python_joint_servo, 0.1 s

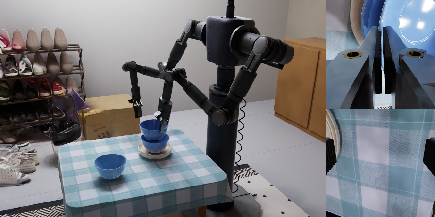R joints -75 65 86 -98 49 106 14, 437 -290 143, 1 37 -93, 0 -93 -37, 73. L joints -109 -101 148 -101 -17 106 -76, 401 26 180, 4 -26 -97, 18 -95 26, 2. Camera 997 1671 944, -33 -88 -34, -94 35 0
right.servo_j([-1.308, 1.142, 1.497, -1.704, 0.860, 1.845, 0.252])
right.gripper.move(0.073)
left.servo_j([-1.910, -1.765, 2.575, -1.754, -0.293, 1.842, -1.329])
left.gripper.move(0.002)

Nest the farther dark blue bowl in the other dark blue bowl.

right.gripper.move(0.075)
left.servo_j([-1.876, -1.744, 2.588, -1.699, -0.268, 1.764, -1.304])
left.gripper.move(0.000)
